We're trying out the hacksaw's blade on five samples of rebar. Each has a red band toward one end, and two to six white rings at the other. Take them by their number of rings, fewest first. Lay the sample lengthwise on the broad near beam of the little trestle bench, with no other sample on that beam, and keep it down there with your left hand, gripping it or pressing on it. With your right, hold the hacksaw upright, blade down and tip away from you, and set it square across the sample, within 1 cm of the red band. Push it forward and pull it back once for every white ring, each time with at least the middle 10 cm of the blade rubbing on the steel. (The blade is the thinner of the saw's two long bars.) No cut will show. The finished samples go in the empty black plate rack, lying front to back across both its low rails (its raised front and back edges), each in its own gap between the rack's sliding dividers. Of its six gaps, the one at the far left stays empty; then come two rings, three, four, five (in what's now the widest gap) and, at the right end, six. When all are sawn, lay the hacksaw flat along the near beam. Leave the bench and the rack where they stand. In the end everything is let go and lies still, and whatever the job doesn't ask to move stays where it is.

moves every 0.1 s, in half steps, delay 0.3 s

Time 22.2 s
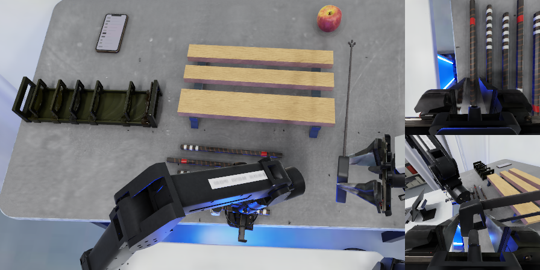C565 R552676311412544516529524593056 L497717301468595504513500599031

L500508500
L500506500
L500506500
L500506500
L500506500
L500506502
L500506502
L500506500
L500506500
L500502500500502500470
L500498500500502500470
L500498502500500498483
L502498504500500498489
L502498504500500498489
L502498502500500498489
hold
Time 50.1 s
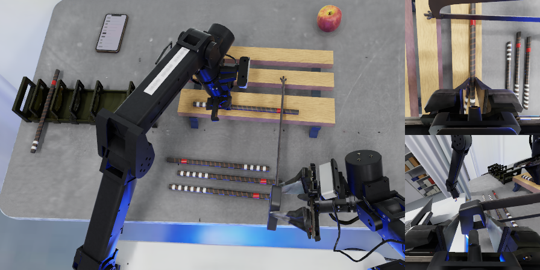C565 R517685299405530504515535592056 L497699364529595494486497401012

L502504504
L502504504
L504504504
R500508498 L502504502
R502518496 L500504500
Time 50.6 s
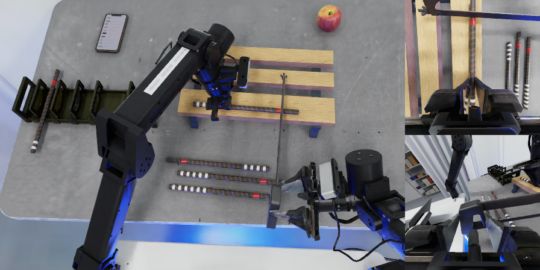C565 R517685299405530505515534593056 L497699364529595494486497401012

R502526494
R502530494
R503522510
R505514524
R511510554
R514508575492498498490
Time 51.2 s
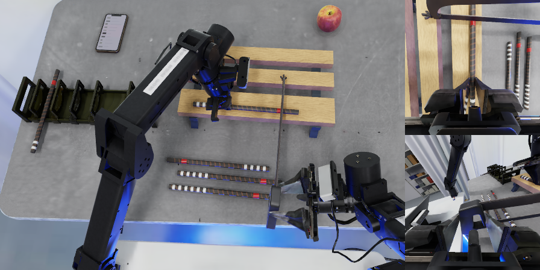C565 R517689300405530505515531594056 L497699364530595494486498401012

R519510593492500498490
R519510597492498500490
R519508591492498500490
R518506583490498499490
R513504553488498501490
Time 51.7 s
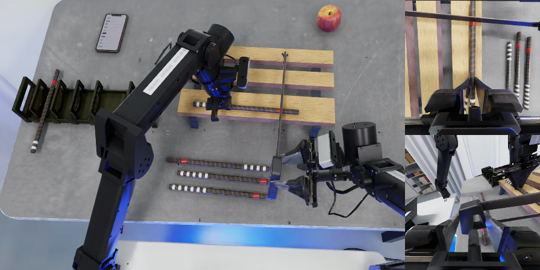C565 R520689322405530506515530594056 L497699364530595494486498401012

R510504532488500501490
R499506484488500501490
R493508450488500501490
R485510401488500501490
R479510369490498501490
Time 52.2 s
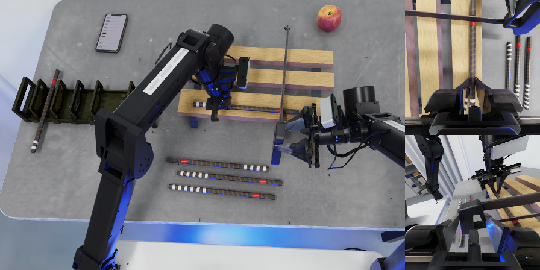C565 R523689337405530506515529594056 L497699364530595494486498401012

R477512357490498501490
R477512361492500500490
R482508393492502500490
R488504427492502500490
R499504480494504500490
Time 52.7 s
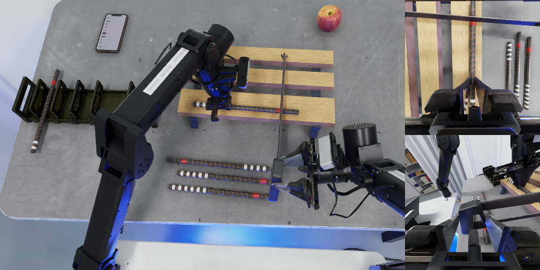C565 R519690308405531504514531594056 L497699364530595494486498401012

R505506516494502500490
R511506556
R514506577
R517508593
R519508597494498500490
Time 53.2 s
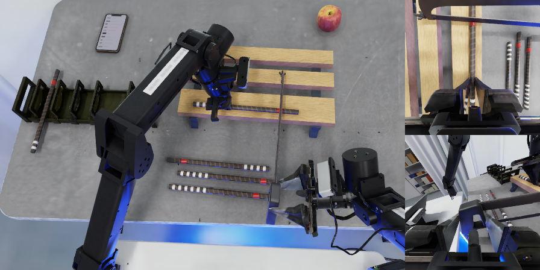C565 R518690306405530505515531594056 L497699364530595494486498401012

R519506591492498500490
R518504581490498501490
R513502553488498501490
R508502530488498501490
R499504484490498501490
